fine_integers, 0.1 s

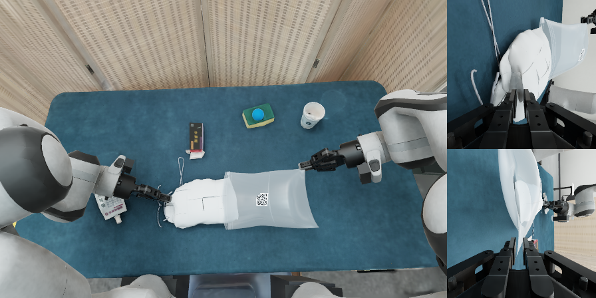R 395 -220 145, -14 88 -46, 3 47 88, 10. L 299 222 56, -15 -89 -43, -7 -43 90, 10. Camera 126 7 872, 40 3 -92, 4 -100 -2
39542,-22007,14471,660,-25703,-15483,1009,29943,22198,5600,20139,-1650,-1021,980

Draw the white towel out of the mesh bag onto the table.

39840,-23960,12446,798,-25850,-15295,0,30018,25396,5547,20107,-1698,-1113,3
